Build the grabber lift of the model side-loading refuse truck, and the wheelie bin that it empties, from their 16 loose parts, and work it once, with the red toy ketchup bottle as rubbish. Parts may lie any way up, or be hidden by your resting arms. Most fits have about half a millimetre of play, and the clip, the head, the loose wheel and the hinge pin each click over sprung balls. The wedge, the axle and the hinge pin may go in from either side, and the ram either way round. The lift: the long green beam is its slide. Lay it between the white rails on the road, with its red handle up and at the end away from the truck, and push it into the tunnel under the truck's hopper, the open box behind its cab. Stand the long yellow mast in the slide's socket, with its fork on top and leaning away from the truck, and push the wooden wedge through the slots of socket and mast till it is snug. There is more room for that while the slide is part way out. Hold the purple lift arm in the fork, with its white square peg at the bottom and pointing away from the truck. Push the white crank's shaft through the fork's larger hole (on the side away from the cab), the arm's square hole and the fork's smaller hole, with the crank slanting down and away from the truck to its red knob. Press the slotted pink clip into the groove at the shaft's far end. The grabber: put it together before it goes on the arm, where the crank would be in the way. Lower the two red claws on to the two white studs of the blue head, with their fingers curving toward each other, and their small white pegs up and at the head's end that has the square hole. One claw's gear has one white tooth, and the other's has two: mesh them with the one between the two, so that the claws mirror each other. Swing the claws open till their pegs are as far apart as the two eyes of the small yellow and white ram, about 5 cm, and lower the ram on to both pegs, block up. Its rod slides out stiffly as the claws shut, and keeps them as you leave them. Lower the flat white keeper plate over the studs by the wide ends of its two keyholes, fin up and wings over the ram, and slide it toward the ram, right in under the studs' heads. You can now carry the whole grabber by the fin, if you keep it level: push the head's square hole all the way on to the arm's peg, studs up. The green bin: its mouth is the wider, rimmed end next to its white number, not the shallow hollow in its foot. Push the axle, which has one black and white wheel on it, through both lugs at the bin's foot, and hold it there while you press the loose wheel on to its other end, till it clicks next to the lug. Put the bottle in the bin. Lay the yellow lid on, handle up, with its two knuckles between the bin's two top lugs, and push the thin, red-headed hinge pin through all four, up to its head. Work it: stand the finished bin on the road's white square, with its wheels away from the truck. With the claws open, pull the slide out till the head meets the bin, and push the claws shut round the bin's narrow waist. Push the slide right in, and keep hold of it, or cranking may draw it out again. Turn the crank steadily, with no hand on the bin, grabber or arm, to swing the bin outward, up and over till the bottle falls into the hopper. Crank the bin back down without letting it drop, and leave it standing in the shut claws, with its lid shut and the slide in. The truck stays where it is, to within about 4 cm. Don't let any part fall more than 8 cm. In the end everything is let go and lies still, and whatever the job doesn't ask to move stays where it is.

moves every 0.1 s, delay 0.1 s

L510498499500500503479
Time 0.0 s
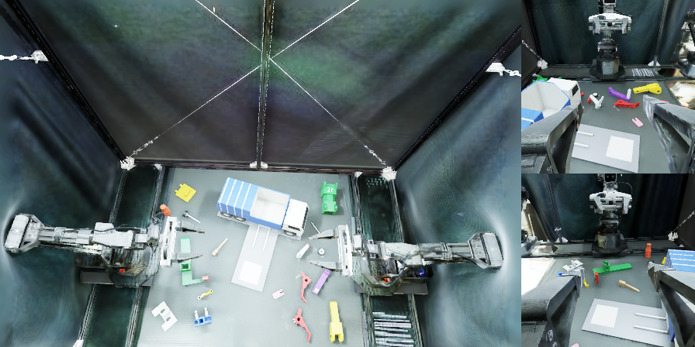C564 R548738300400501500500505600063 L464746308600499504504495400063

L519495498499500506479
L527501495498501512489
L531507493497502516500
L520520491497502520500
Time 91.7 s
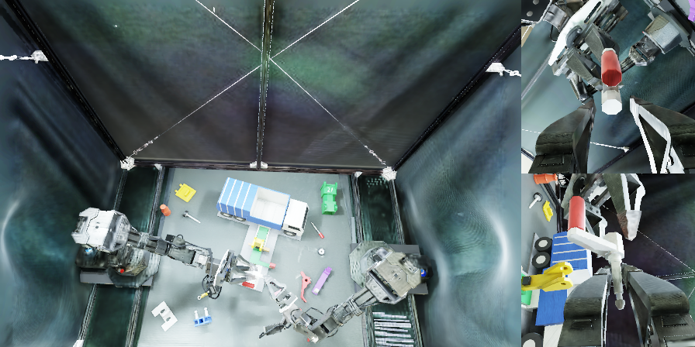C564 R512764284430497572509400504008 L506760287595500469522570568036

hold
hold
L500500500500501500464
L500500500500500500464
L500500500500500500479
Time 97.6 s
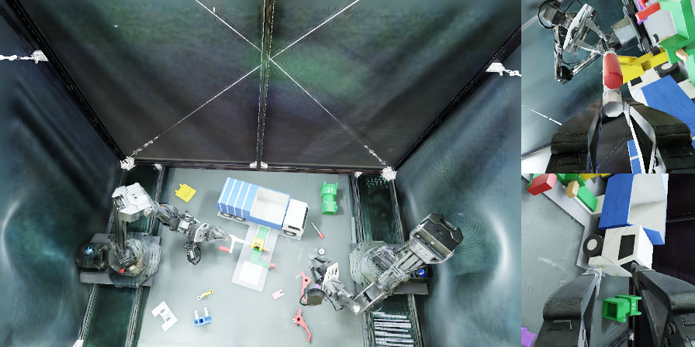C564 R552779301446548569496417555029 L484782322594495467519589541020

L498502499
hold
hold
hold
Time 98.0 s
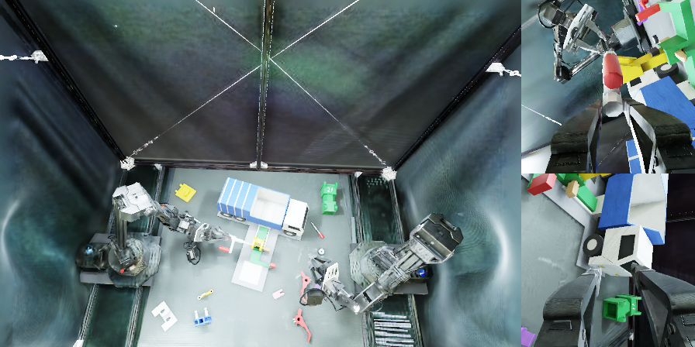C564 R552779301446548569496417555029 L484782322594494467519590540020

hold
R502502496498502500500
R505505492495504500500
R506507485489508501500
R507508481484510501500
R507508479482512501500
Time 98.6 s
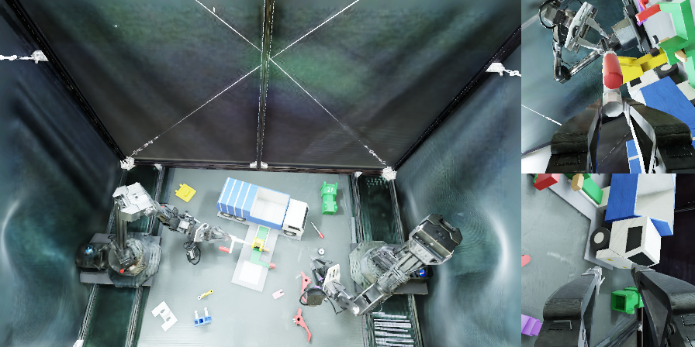C564 R555782298452555569502422563029 L484782322594494467519590540020

R506509478481513501500
R506510478481513501500
R506510478480513501500
R506510479480513501500
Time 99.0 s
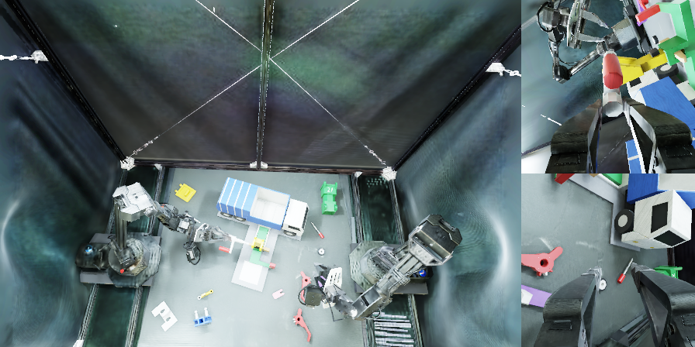C564 R557785292463568563514437577029 L484782321594495467519590540020

R506509479480513502500
R506509480481513502500
R505508480480513502500
R504508480480513502500
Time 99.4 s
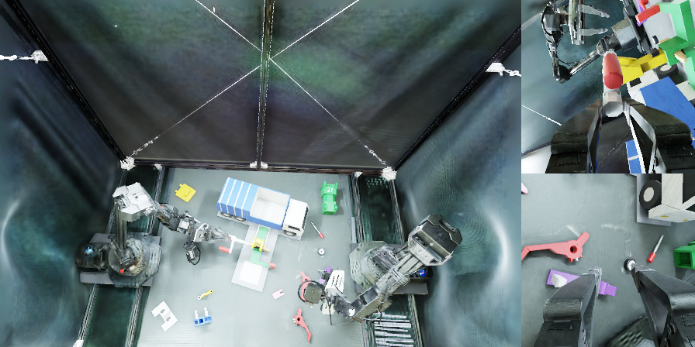C564 R561790287473582551530457585029 L484782321594495467519590540020

R504508480480514502500
R504509479480514502500
R503509479479513502500
R502510481480513502500
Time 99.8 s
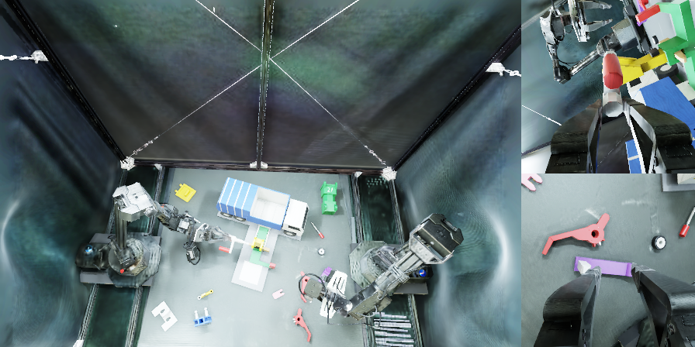C564 R563794282479590538543474586029 L484782321594495467519590540020

R503510484482512502500
R503508489487509501500
R502508493490506500500
R501507495492505501500
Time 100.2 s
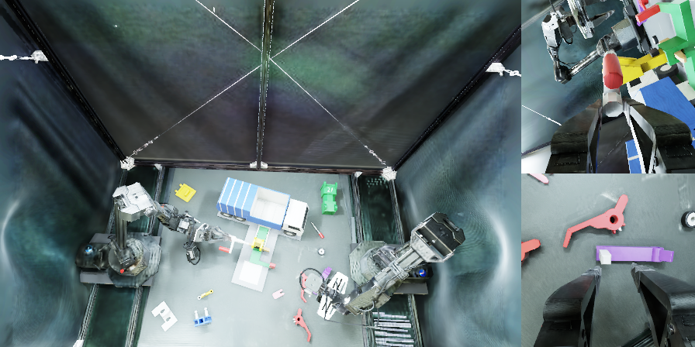C564 R564797278481595525554488583029 L484782321594495467519590540020

R500507496493504501500
R500507496494503501500
R500507495494504501500
R501508496494504500500
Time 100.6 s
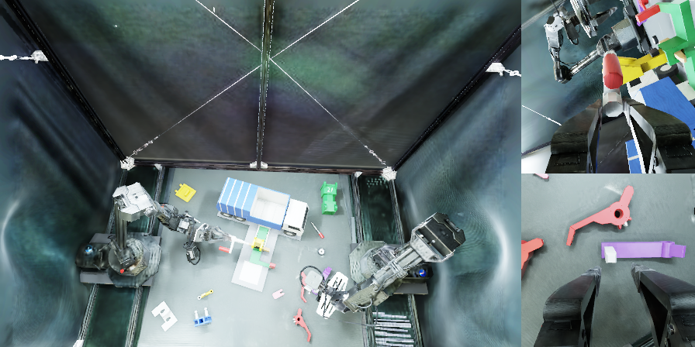C564 R564799278482596520558494581029 L484782321594495467519590540020

R501506497496502500500
R500504499
R500502498
R500501499
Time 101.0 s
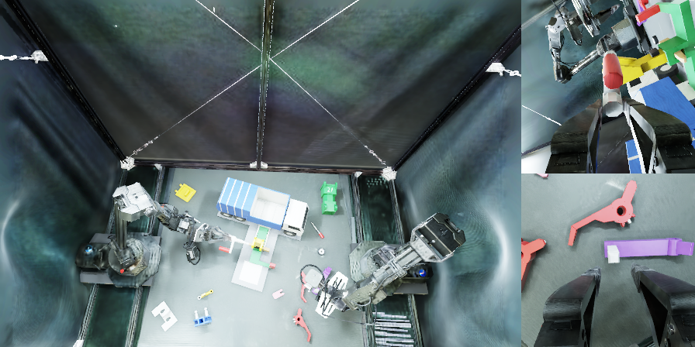C564 R564801277482597518560497580029 L484782321594495467519590540020

hold
hold
hold
hold
hold
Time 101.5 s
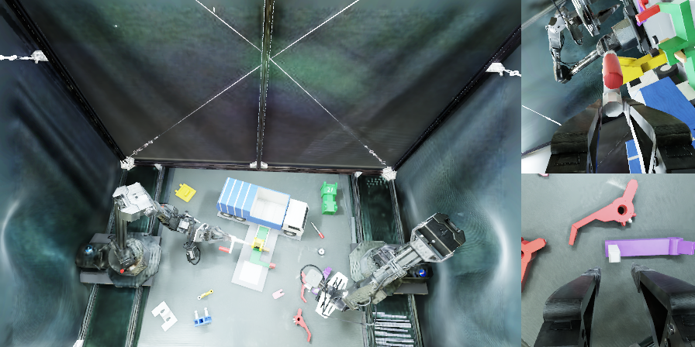C564 R564801277482597517560497580029 L484782321594495467519590540020

R499504500
R499507501
R498513503
R497516504
R497516504
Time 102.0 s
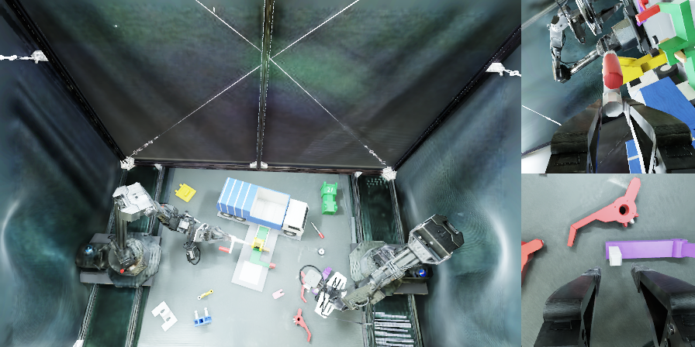C564 R563805277482597517559497581029 L484782321594495467519590540020

R497510502
R498508503
R498508503
R498509503
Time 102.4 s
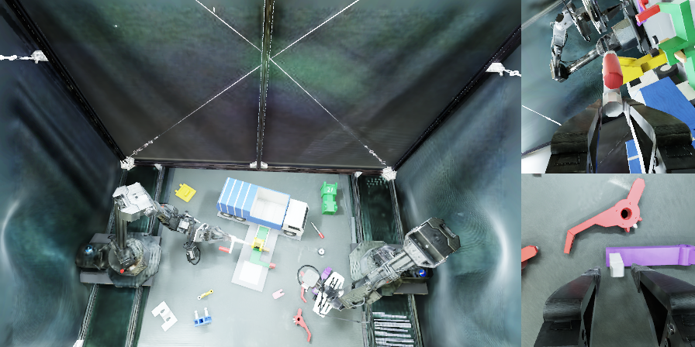C564 R563808278482597517559497581029 L484782321594495467519590540020

R498508502
R498508502
R498508503
R498505502
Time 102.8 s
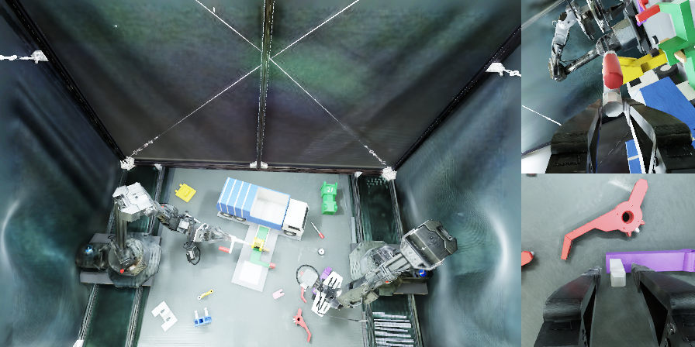C564 R562811279482597517559497581029 L484782321594495467519590540020

R499502501
hold
hold
hold
R500501501500501500471
